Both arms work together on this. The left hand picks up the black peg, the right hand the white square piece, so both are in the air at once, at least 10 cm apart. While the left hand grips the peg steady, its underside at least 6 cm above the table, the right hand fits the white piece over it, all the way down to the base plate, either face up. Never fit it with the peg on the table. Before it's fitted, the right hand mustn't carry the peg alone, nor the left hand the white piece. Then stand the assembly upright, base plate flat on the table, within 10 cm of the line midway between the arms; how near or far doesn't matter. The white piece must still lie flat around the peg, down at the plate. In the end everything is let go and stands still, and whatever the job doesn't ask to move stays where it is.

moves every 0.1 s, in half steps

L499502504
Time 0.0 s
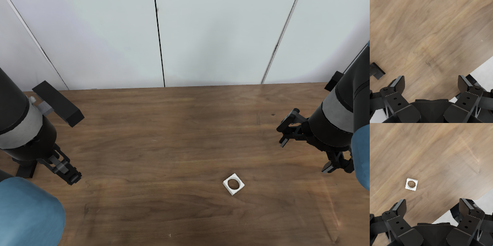C560 R563619298500600497578498437085 L438619292498600500577502437085

L495510513502496498500
L488524528503492496500
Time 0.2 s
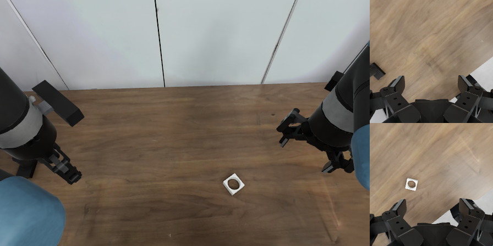C560 R563619298500600497578498437085 L438619292498600500578502437085

L479540547505486493500
L468558563508480489500
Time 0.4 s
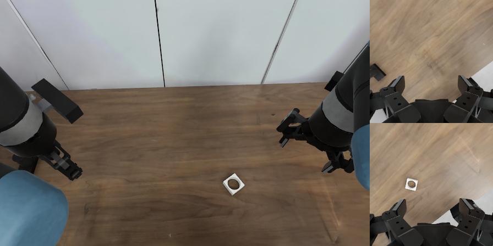C560 R563619298500600497578498437085 L437621295499600502579502439085

L452576578512474488500
L434590589515470487500
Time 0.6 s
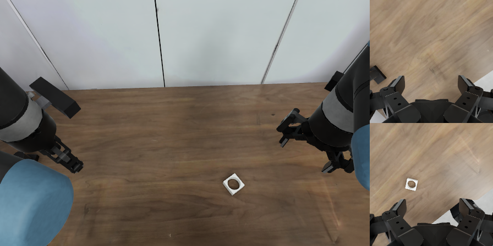C560 R563619298500600497578498437085 L434625300502600504582501443085

L415604594517466485500
L392616593519462485500
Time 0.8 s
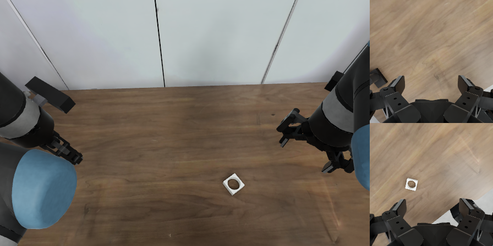C560 R563619298500600497578498437085 L430630306504600508586500449085

L374624586521460486500
L353630574525456486500
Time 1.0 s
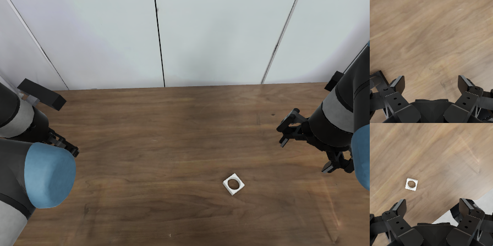C560 R563619298500600497578498437085 L423637312507599513590500456085

L340634557527456487500
L328634538529456489500
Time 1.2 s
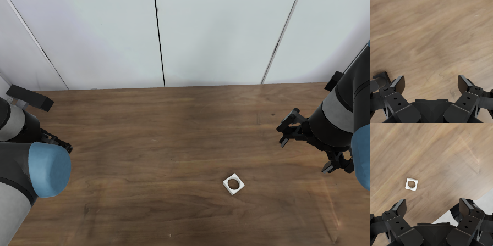C560 R563619298500600497578498437085 L414645316508598520594499465085

L324630517528456491500
L323624497528458493500
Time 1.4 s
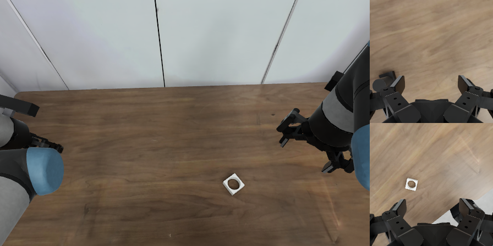C560 R563619298500600497578498437085 L403652318508596526596499474085

L329616477525460495500
L338606463525462495500
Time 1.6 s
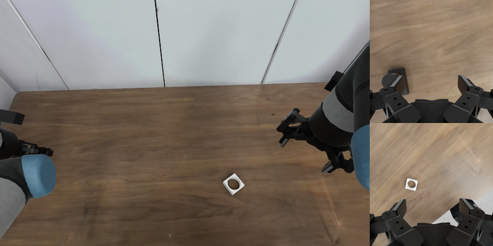C560 R563619298500600497578498437085 L393659318506594533598500482085

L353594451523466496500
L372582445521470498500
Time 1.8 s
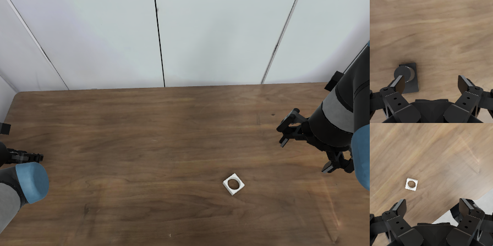C560 R563619298500600497578498437085 L383665316504592538599499490085

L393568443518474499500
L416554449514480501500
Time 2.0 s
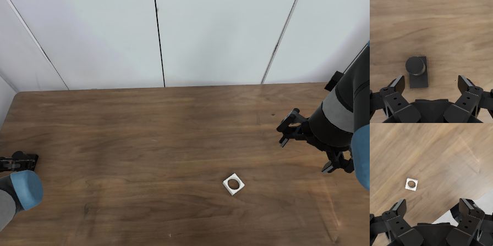C560 R563619298500600497578498437085 L376669313502591542600500495085

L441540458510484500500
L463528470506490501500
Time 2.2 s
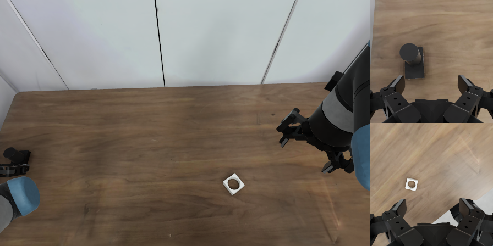C560 R563619298500600497578498437085 L373671311501590544600500498085

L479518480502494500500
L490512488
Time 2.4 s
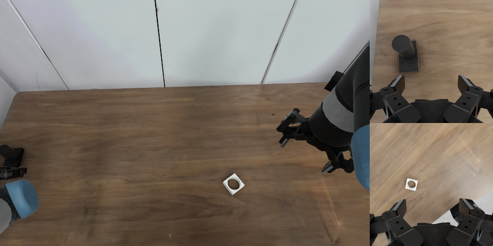C560 R563619298500600497578498437085 L370672309500589545600500500085

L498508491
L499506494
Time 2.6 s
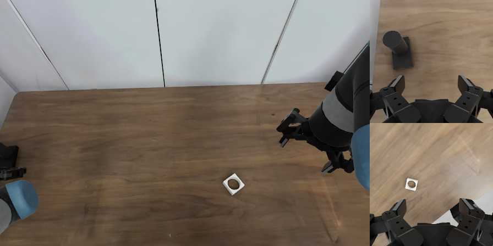C560 R563619298500600497578498437085 L370672309499589546600500501085

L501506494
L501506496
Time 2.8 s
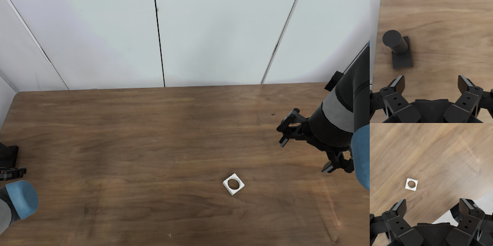C560 R563619298500600497578498437085 L370673308499589545600500501085

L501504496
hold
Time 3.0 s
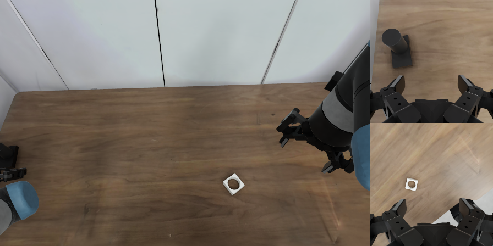C560 R563619298500600497578498437085 L370673308499589545600500501085

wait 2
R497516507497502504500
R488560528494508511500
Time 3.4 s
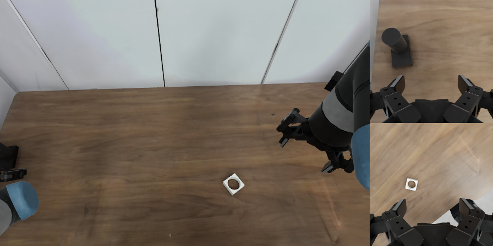C560 R563620298500600497578498437085 L370673308499589545600500501085

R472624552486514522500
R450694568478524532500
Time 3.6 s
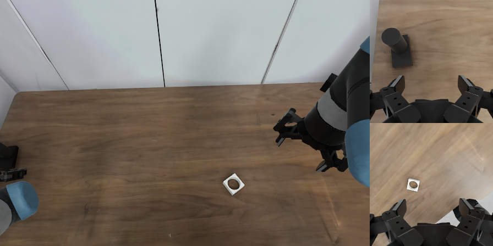C560 R561625301496600495576500435085 L370673308499589545600500501085

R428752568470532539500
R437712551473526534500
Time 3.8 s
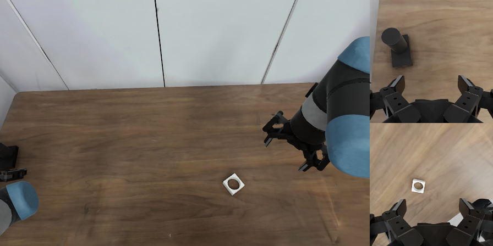C560 R558639306488599490572502431085 L370673308500589545600500501085

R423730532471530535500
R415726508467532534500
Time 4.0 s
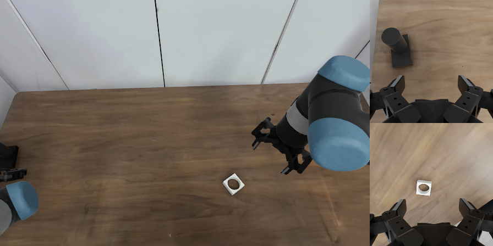C560 R554652308480597485568503426085 L370673308500589545600500501085

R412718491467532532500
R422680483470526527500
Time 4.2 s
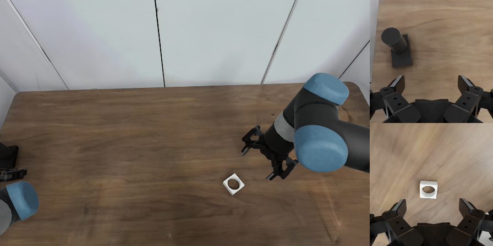C560 R550662309474595482564502423085 L370673308500589545600500501085

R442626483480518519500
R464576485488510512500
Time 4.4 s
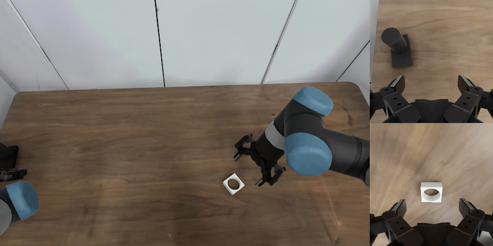C560 R545674307467592477559501419085 L370673308500589545600500501085

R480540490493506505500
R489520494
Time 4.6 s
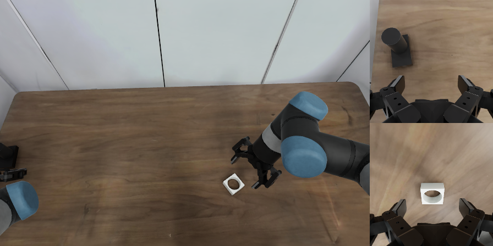C560 R544677307466591476558500418085 L370673308500589545600500501085

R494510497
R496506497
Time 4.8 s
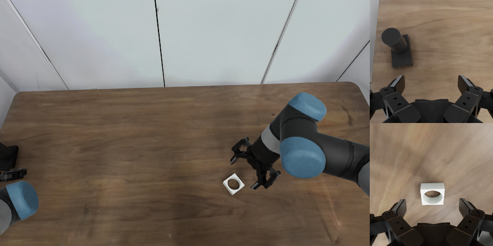C560 R543678307466591476557500418085 L370673308500589545600500501085

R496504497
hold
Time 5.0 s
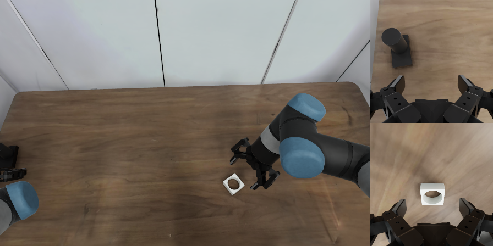C560 R543678307466591476557500418085 L370673308500589545600500501085

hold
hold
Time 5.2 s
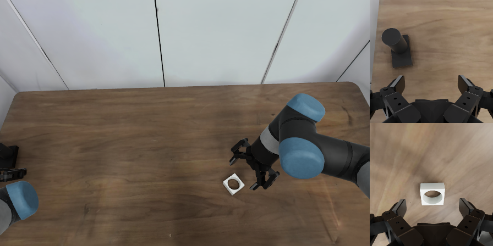C560 R543678306466591476557500418085 L370673308499589545600500501085

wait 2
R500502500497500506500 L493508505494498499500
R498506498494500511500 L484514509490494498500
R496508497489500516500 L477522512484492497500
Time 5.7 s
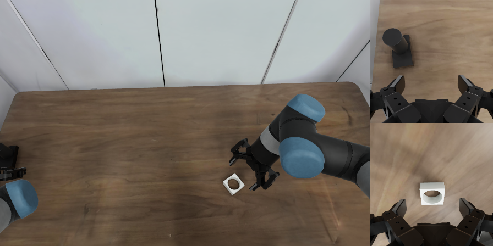C560 R543679306464590475557500418085 L369673309499590544600500502085

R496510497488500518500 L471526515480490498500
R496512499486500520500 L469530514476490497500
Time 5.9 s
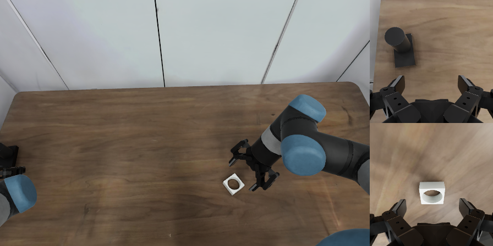C560 R542679306462588473557500418085 L368674309499591541600500503085

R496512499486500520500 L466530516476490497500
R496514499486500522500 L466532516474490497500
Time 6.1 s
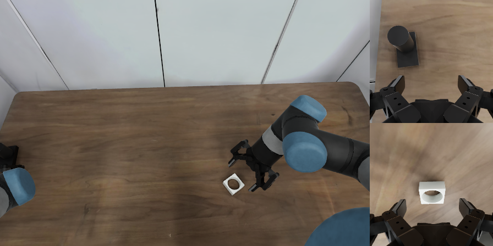C560 R542680305457585470557500418085 L365676310498593536600499506085

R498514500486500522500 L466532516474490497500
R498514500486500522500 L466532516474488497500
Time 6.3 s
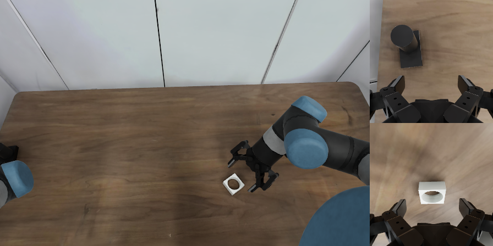C560 R541681305453582467557500418085 L363678312498595531600499508085

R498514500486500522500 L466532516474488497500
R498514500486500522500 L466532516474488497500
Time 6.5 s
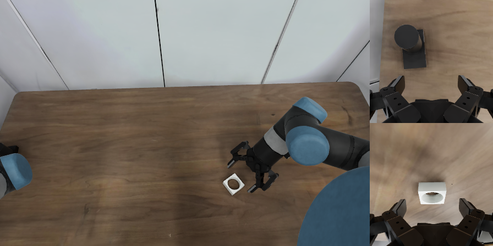C560 R541682305450579464558500418085 L361679313498597526599499511085

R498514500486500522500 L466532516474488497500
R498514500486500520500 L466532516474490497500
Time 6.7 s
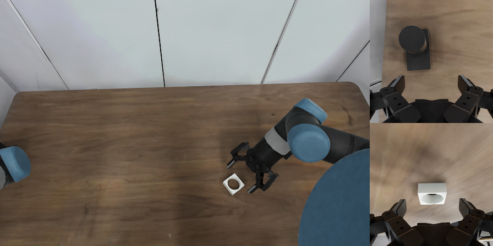C560 R541683305446575462558500418085 L359681314498598521599499513085

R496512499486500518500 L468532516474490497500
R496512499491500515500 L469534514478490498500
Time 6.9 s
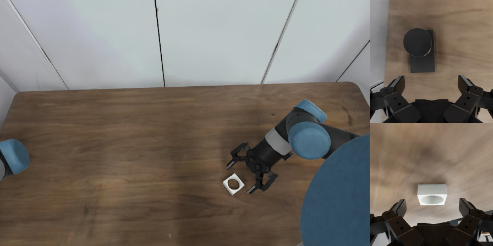C560 R540684304444572460558500418085 L357682315498599516599500515085

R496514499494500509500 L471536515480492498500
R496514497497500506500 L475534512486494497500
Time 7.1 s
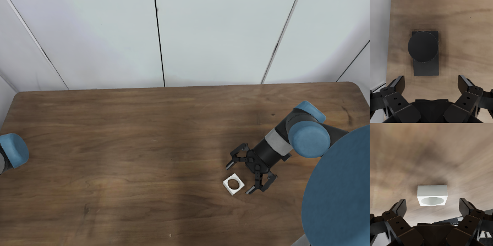C560 R540685304442570459558500418085 L355684316498599512599500517085

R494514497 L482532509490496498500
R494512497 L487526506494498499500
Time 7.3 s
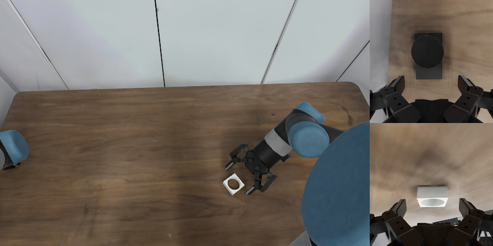C560 R540685304442570458558500418085 L354685316498599510598500518085

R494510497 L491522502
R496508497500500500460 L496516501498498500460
